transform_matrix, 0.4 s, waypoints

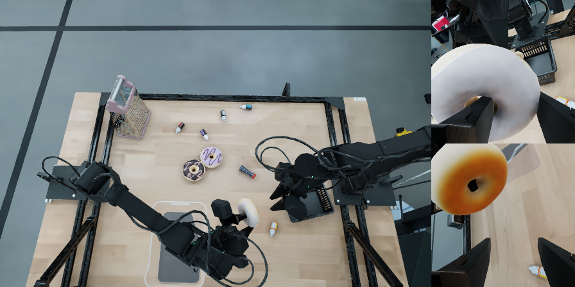R -102 -150 195, -35 64 -68, 84 -12 -54, 40. L -156 -76 195, 51 -79 -34, -81 -31 -51, 31. Camera -295 20 1034, 41 0 -91, 1 -100 0
right matrix: 0.424 0.836 -0.348 -0.102 0.757 -0.116 0.643 -0.150 0.497 -0.536 -0.682 0.195; gripper: 0.040
left matrix: -0.296 -0.805 0.514 -0.156 -0.531 -0.308 -0.790 -0.076 0.794 -0.507 -0.336 0.195; gripper: 0.031

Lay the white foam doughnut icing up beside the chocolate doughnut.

right matrix: 0.534 0.775 -0.337 -0.102 0.773 -0.287 0.565 -0.166 0.342 -0.563 -0.753 0.185
left matrix: -0.296 -0.803 0.517 -0.155 -0.530 -0.313 -0.788 -0.076 0.795 -0.508 -0.333 0.195; gripper: 0.016
